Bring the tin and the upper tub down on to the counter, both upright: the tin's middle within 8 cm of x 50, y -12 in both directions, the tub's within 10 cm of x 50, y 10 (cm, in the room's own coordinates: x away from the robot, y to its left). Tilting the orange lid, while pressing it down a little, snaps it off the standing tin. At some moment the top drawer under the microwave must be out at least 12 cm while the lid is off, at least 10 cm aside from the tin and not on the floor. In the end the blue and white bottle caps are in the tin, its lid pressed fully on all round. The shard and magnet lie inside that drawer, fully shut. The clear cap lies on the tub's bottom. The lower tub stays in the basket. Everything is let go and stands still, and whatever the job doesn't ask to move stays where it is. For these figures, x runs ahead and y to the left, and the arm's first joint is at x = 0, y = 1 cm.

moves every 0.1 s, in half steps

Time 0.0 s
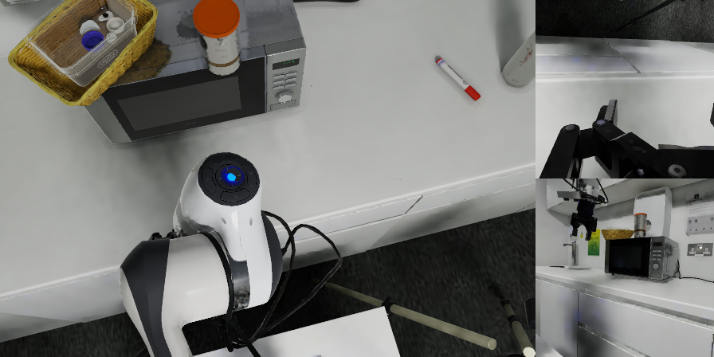C571 R468713290472596495409472471088e522650178

R478474528511494499460
R456446557521488499460
R434420585531482496460
R422406600536478496460
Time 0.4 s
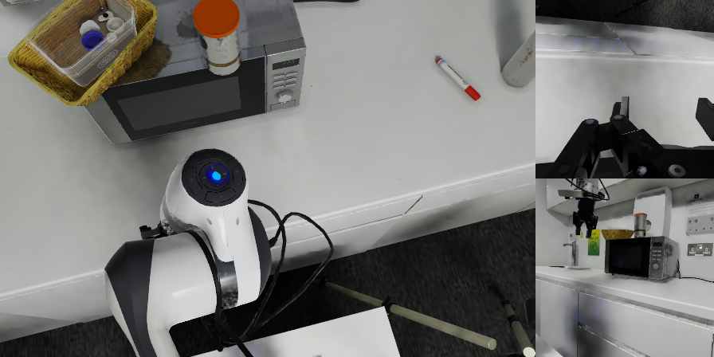C571 R464708294472596502410474466066e522649179

R419404608537476493467
R421406612537476493476
R421410616537476493486
R419410617537476493495
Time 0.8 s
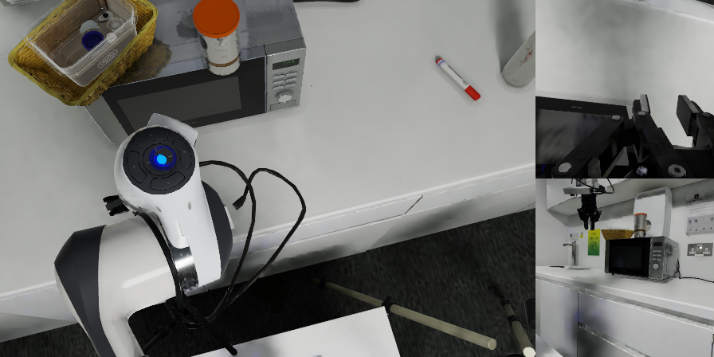C571 R451693310473594519414485452033e518645188

R417412618537476493500
R415414619537476493500
R422422609534478492500
R430430598530480494500
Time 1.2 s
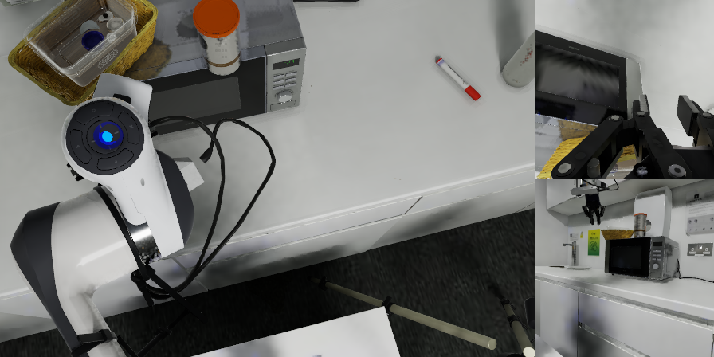C571 R440682325472590533419496442034e513642197

R435438591528480493500
R437440586526482494500
R439440585526482494500
R436442584527482496500
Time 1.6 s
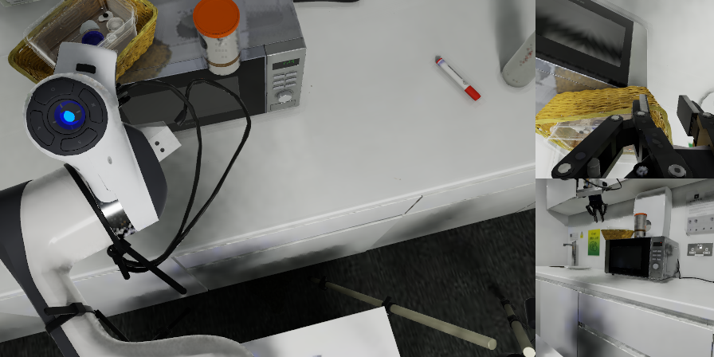C571 R432674336471586542423506436034e510640205

R437442586527482496500
R437444586527482496500
R439446581527484496500
R451458564521488497500
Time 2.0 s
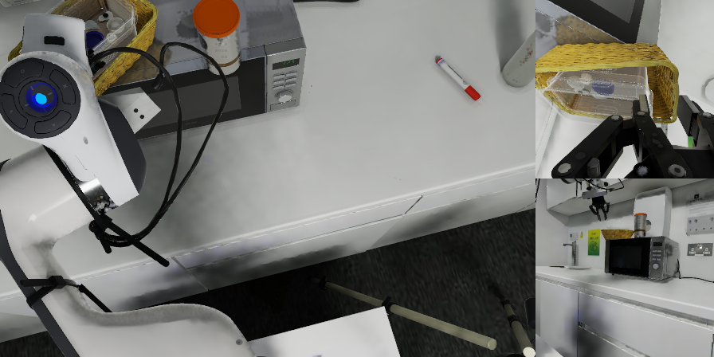C571 R424668346469581550428514432034e506639213

R456462557518488496500
R462466550516490497500
R466466545516490497500
R469468542514490498500
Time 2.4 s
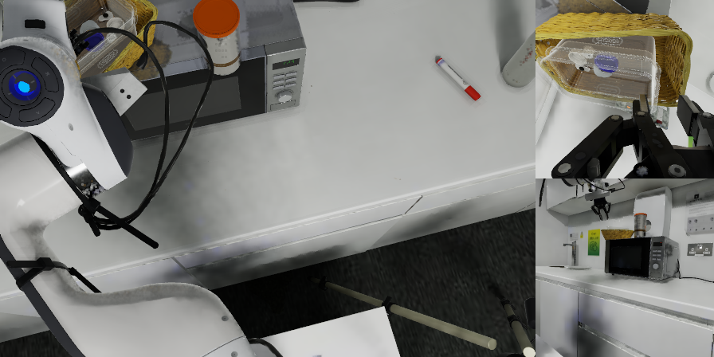C571 R420665352468578554431519431034e504640218

R473472535512492497500
R475474532512492497500
R478476528510494497500
R479478526510494497500
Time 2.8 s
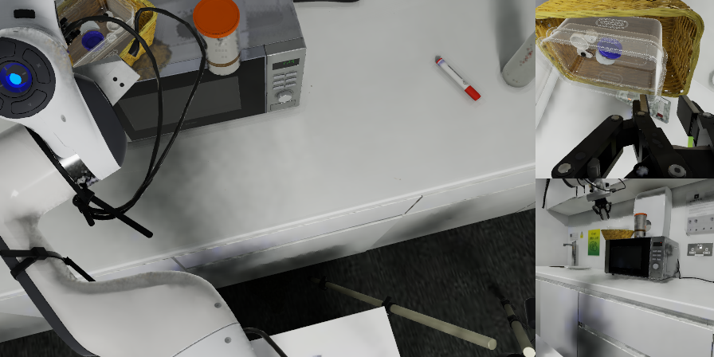C571 R417663355467576556432522430034e502640221

R481478525510494497500
R481480525510494497500
R484482521508494498500
R487484515508496498500
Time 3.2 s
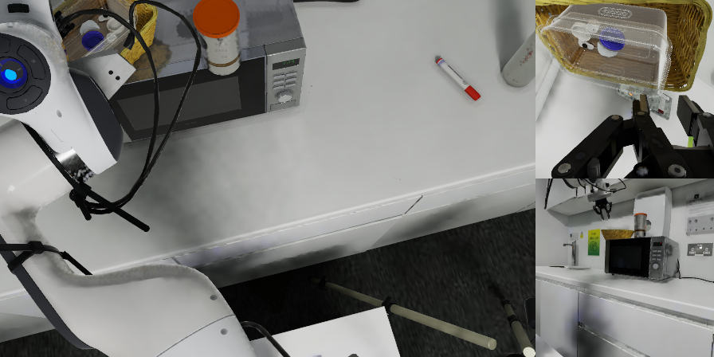C571 R416662357467575557433524429034e501640222

R490486511506496499500
R491486509506496499500
R493488508505496497500
R493488508505496497500
R493488508
R493488508
R493488508
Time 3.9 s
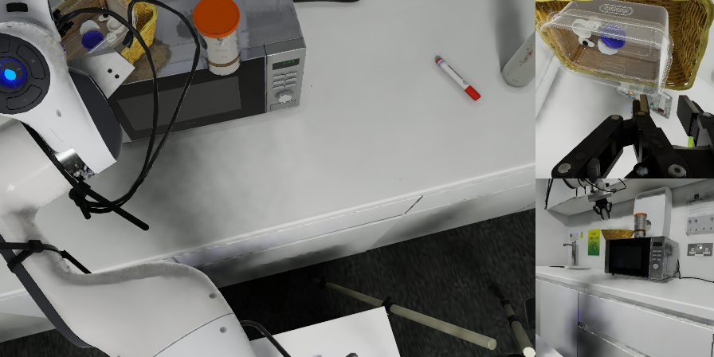C571 R415661358467575557434524429034e501640223

R493488508
R493490508
R496494506
R498496505
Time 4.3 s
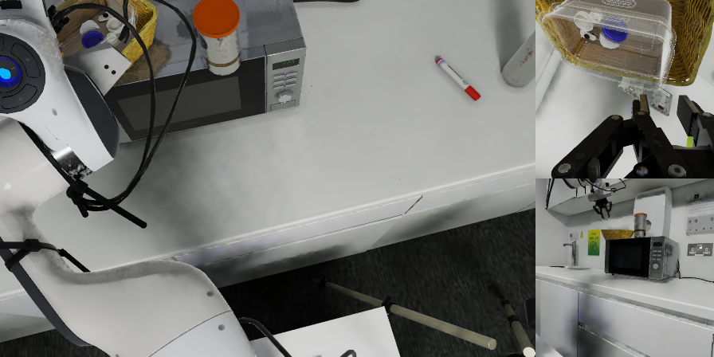C571 R415660358466574558435526429034e501640223

hold
hold
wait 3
R489524510498500501500
R476548520496500502500
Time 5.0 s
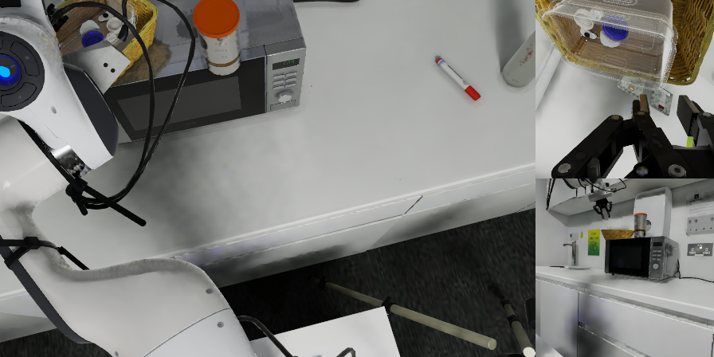C571 R414661359466574558435526429034e500640225

R465568528494500501500
R460582533492500502500
R471572527495500503500
R483556519
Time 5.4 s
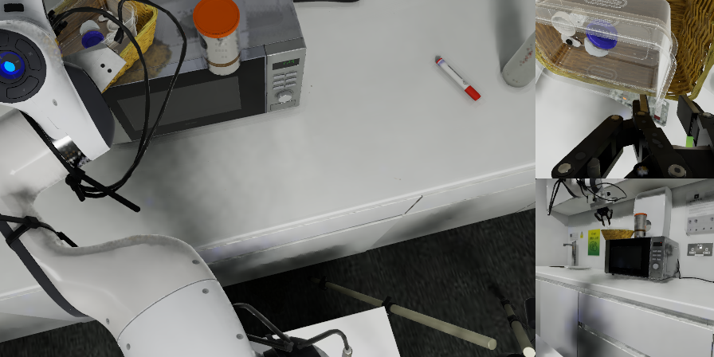C571 R409672364466576555436524427034e498641230

R496540511
R503532501
R507526497
R511524495
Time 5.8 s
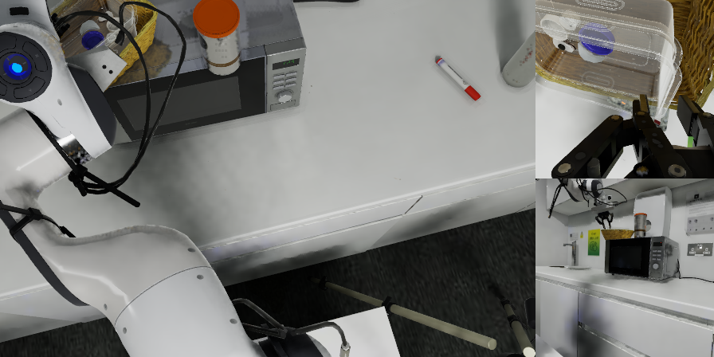C571 R408676366465576555436524427034e497642232

R513524494498502501479
R513524494498502501479
R513524496498502501482
R514524498499502503492
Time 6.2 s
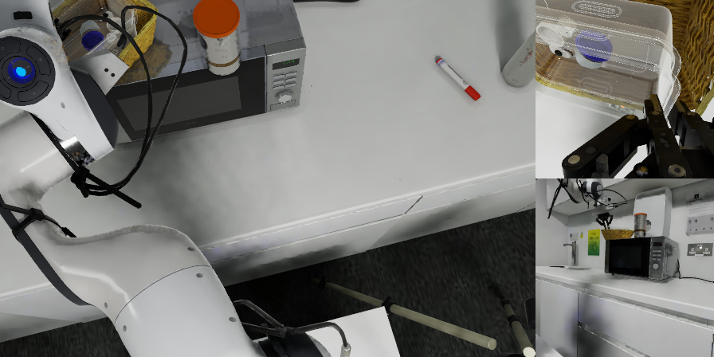C571 R408678366465576555436524427013e497642232

R513520496
R513516496
R513512494498502501487
R510508493498502501487
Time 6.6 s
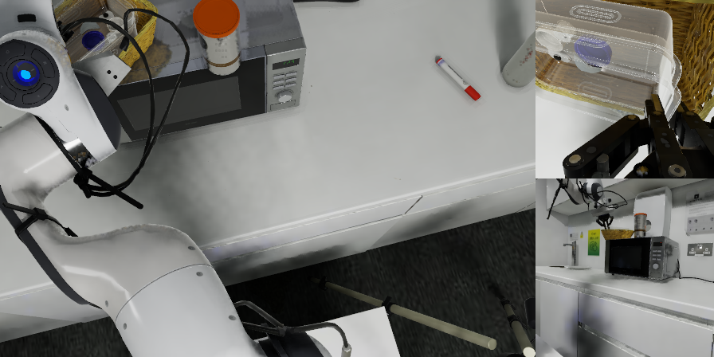C571 R408679366465576555436524427010e497642232

R510506493498502501489
R510506493498502501490
R510506493498502501491
R510506493498502501491
R510506493
R510506493
R510506493
R510506493
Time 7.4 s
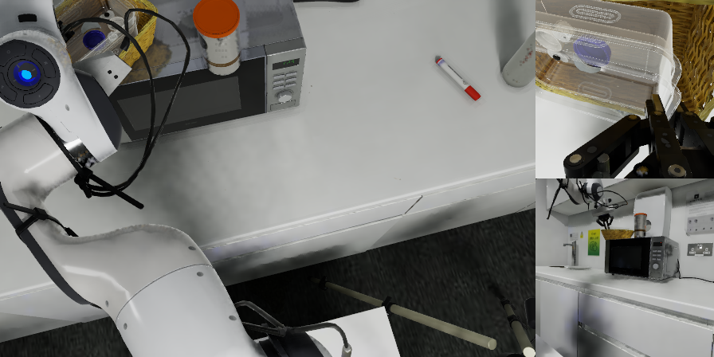C571 R409680366466576555436524427010e497642232

R508488494
R506468495
R502468495
R499472494
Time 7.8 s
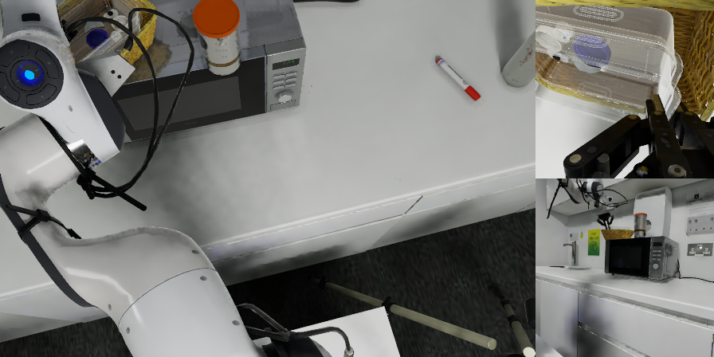C571 R410678366466576556435524428010e497642231

R496476495
R492482497
R493484499
R491486500
R491486500
R491486500
R491486500
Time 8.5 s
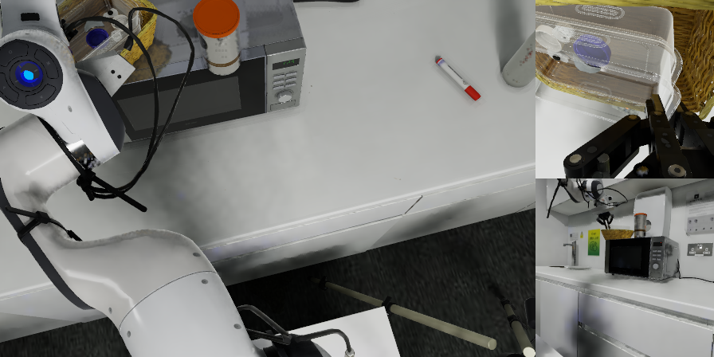C571 R411677366466576556435524428010e498641230

R491486500
R491486500
R492488502
R492494502
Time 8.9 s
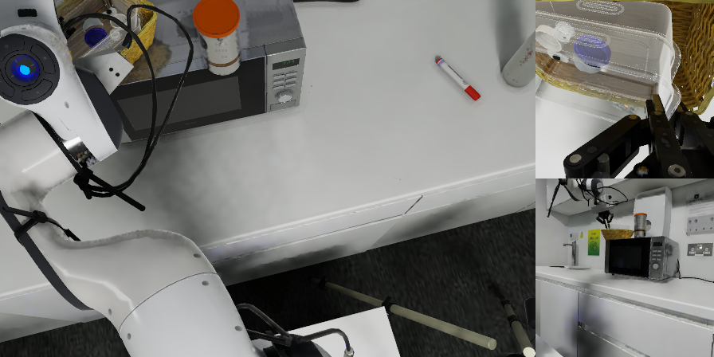C571 R411675365466576555435523428010e498641230

R493500503
R493502503
R493502503
R493502503
R493502503
R494502505
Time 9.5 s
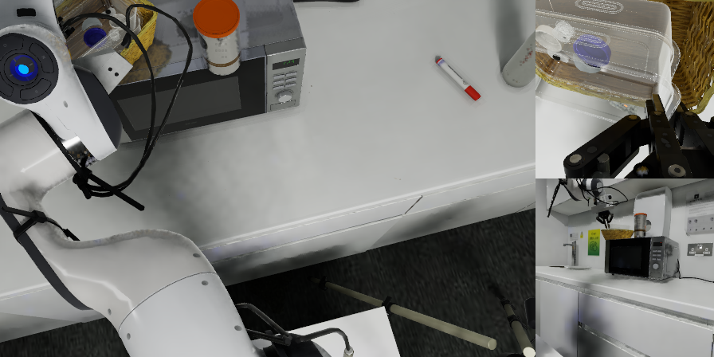C571 R410675365466576555435523428010e498642230

R495500504
R497500504
hold
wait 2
R500466500
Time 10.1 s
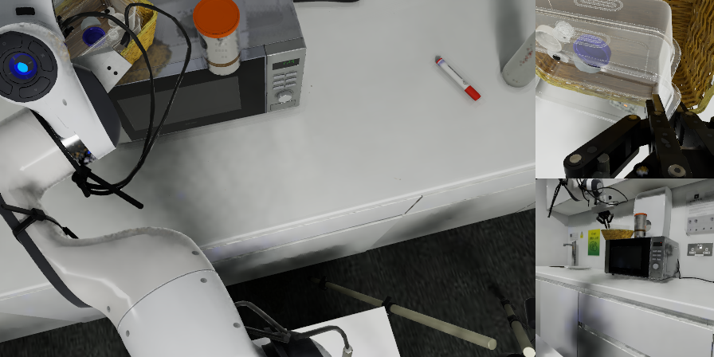C571 R410675366466576555435523427010e497642231

R500432500
R506404488
R510388480
R523418456
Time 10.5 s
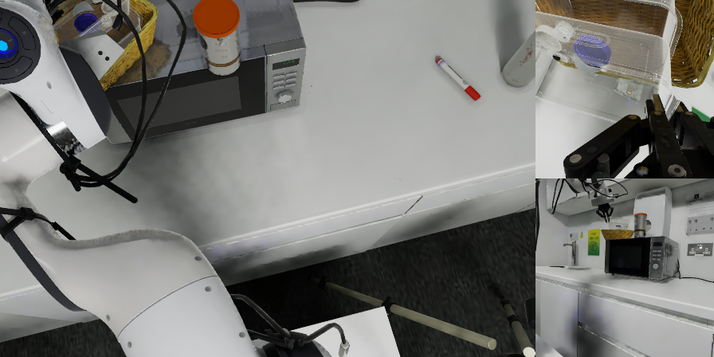C571 R410665365466576555435523428010e497642231

R536450432503498501491
R547480413
R545500423
R553512417
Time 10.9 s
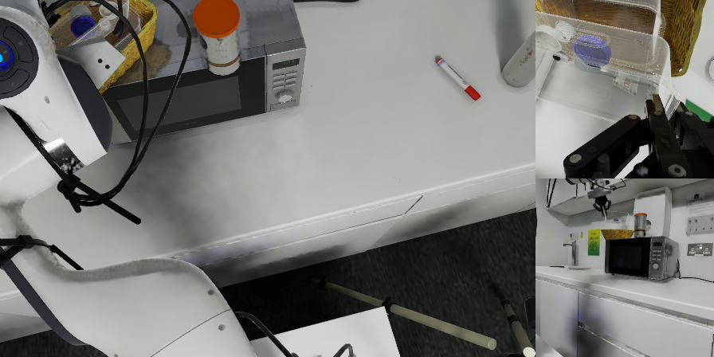C571 R414656356464575555435522428010e501640223

R559516410
R564518402
R559516416503498496491
R562516412505496497491
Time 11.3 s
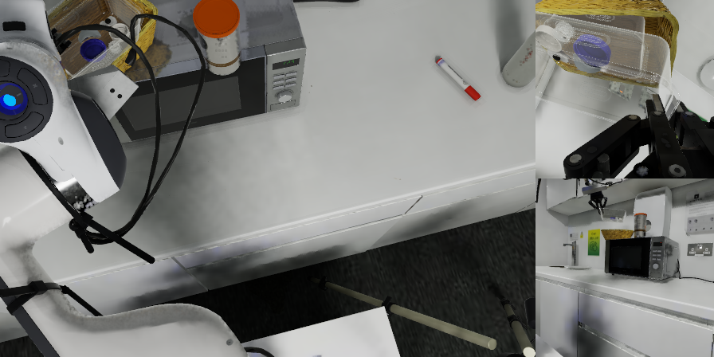C571 R418657347465576555435522427010e505639214

R565518409504496498491
R567520403
R558518417
R558518414
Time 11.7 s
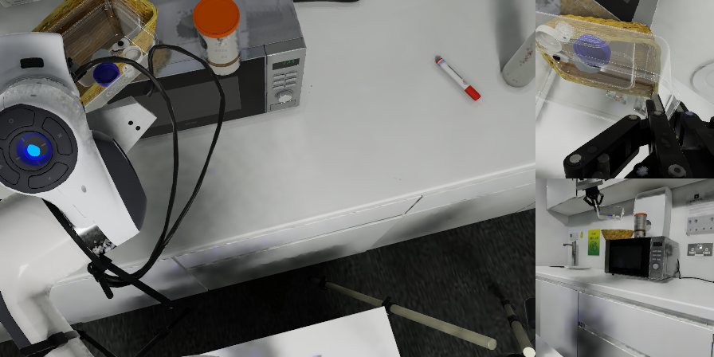C571 R425657335464575555436523427010e511641201

R559520410504496498491
R562522403
R556520418
R556532418
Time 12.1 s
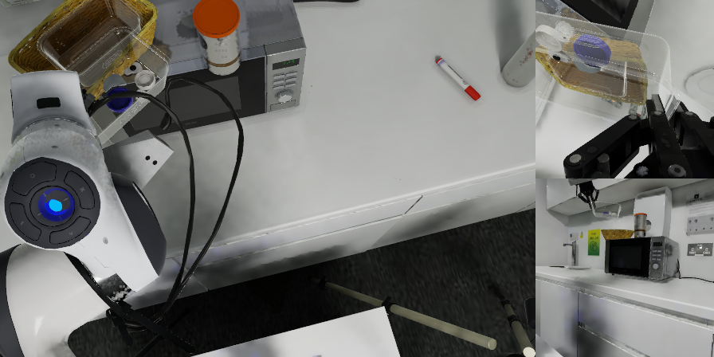C571 R431657324465575556436524427010e517644191

R556544418
R556556413504496500491
R548550430
R541566442
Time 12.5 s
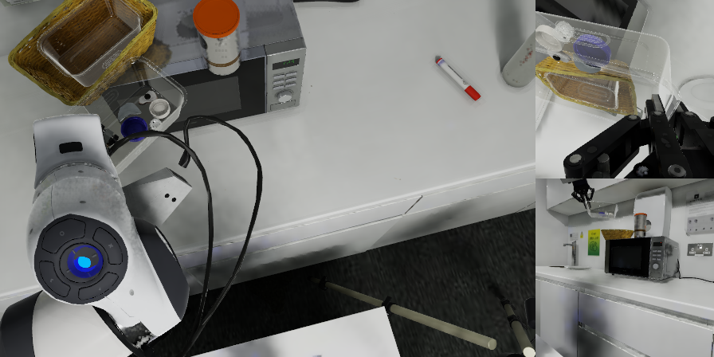C571 R436662314465575555437524427010e522648181

R533582458
R526600467
R520586477505496502491
R514588487505496502491
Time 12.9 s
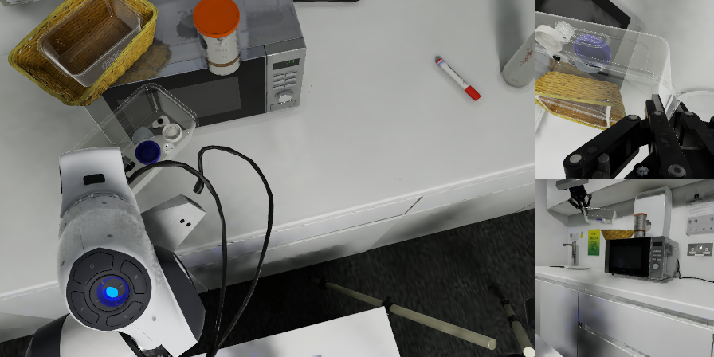C571 R439673309465576555437524426010e525652176

R510590493505496502491
R505600497506498504491
R505584497506498504491
R504588498507498501491
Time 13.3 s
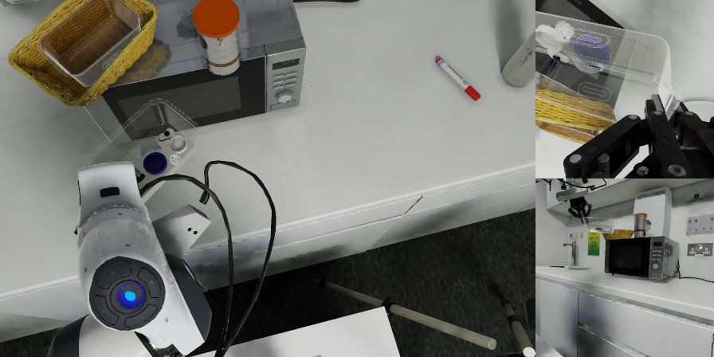C571 R439686310465576554437524426010e526652175

R503588496507498501491
R501596497507498501491
R501582497505498502491
R501586497505498502491
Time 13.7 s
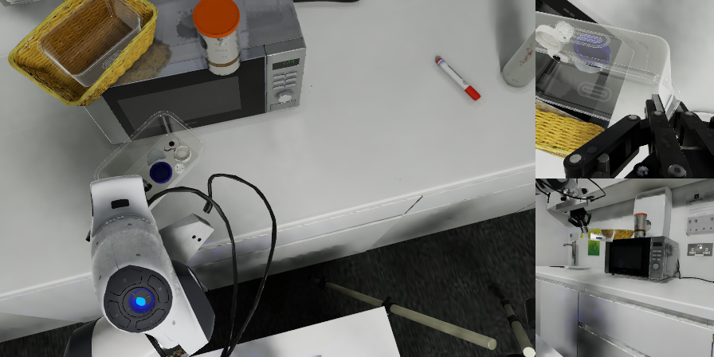C571 R439696310465576555437524426010e526652175

R500590500506498504491
R498600501506498504491
R498584501505498502491
R497588499
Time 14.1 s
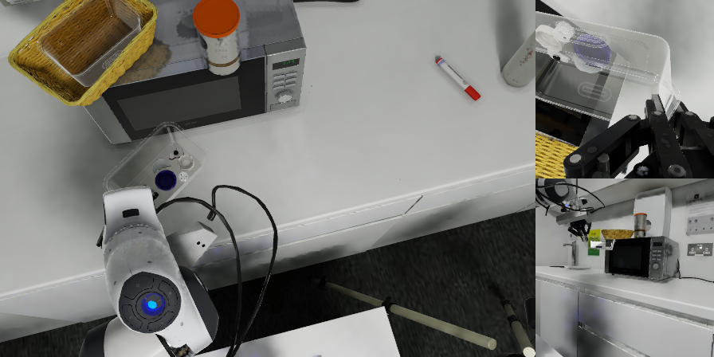C571 R439710310465576555437524426010e525651177

R496588500
R496598500505498502491
R497584499
R497588499
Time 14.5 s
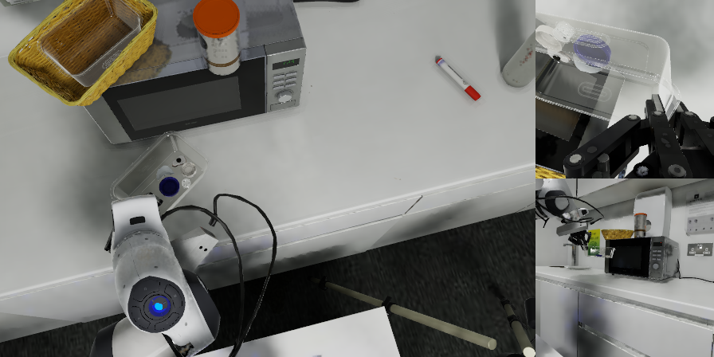C571 R438720311465576555437525426010e523648181

R497590499
R496598500
R496584497
R496582497
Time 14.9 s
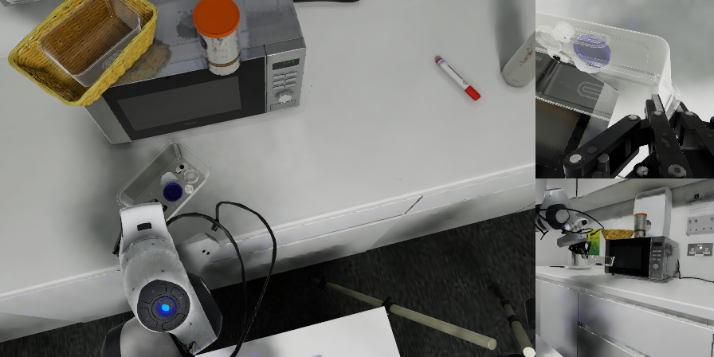C571 R438734311465575555438525426010e518644189

R498576496
R498570496
R499560494
R501552493
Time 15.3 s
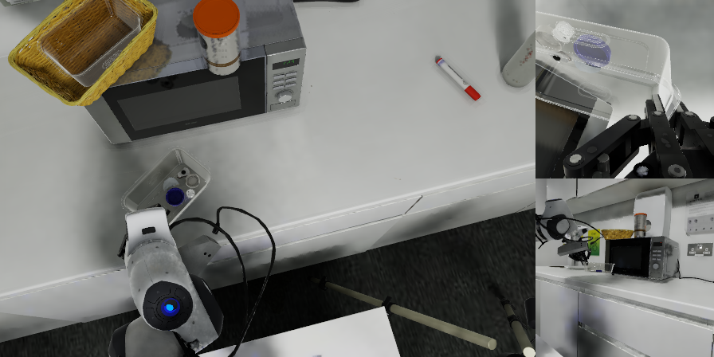C571 R437743312465576555438525426010e513642197

R503542492
R504536494
R505530493
R507524492
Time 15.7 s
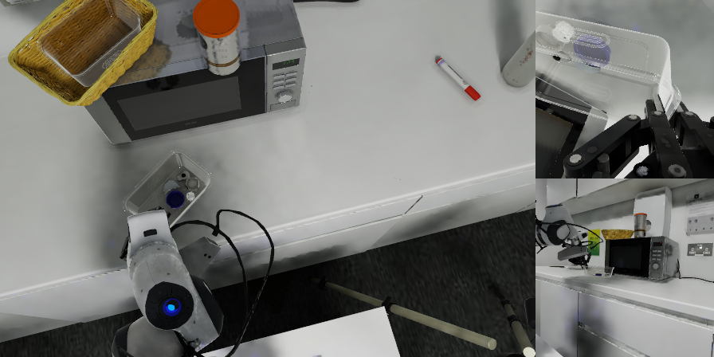C571 R436748312464576555438525425010e511640202

R508522494
R510520493
R510522493
R510518493
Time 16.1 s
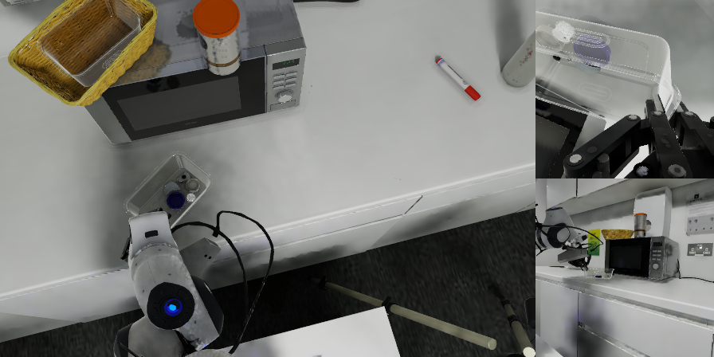C571 R436751312464576555438525425010e509640205

R510514493
R510508493
R510502493
R511502490
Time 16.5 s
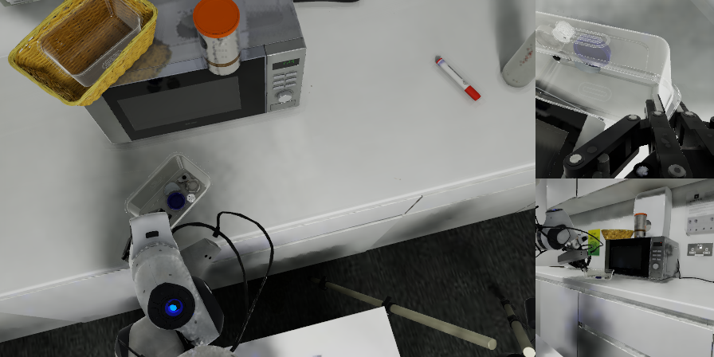C571 R436752312464576555438525425010e508640207

R511502490
R511502490
R511502490
R512502492
R510502493
R508502494
